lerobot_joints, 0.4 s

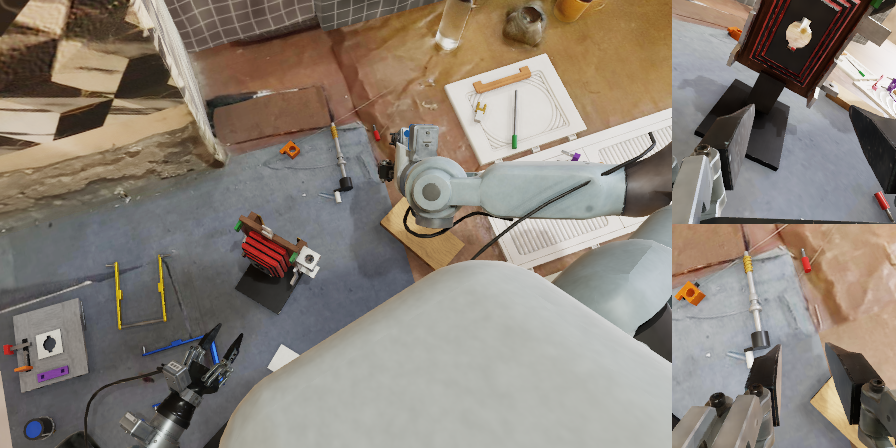R joints -48 28 -25 117 106 4 63, 399 -296 221, 48 -14 -86, -48 -87 -12, 31. L joints 84 -60 -23 -68 -37 -14 66, 284 157 153, 48 -86 -17, -73 -50 47, 61. Camera 98 18 1202, 25 -15 -96, -52 -85 0
{"right_j1.pos": -48.2, "right_j2.pos": 27.7, "right_j3.pos": -24.9, "right_j4.pos": 116.9, "right_j5.pos": 106.5, "right_j6.pos": 3.9, "right_j7.pos": 62.5, "right_grip.pos": 30, "left_j1.pos": 83.6, "left_j2.pos": -60.2, "left_j3.pos": -23.2, "left_j4.pos": -68.2, "left_j5.pos": -36.6, "left_j6.pos": -14.3, "left_j7.pos": 66.1, "left_grip.pos": 60}

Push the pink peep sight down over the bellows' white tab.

{"right_j1.pos": -51.0, "right_j2.pos": 25.8, "right_j3.pos": -23.4, "right_j4.pos": 113.4, "right_j5.pos": 110.2, "right_j6.pos": 8.5, "right_j7.pos": 61.2, "right_grip.pos": 30, "left_j1.pos": 83.6, "left_j2.pos": -60.2, "left_j3.pos": -23.2, "left_j4.pos": -68.2, "left_j5.pos": -36.6, "left_j6.pos": -14.3, "left_j7.pos": 66.1, "left_grip.pos": 59}
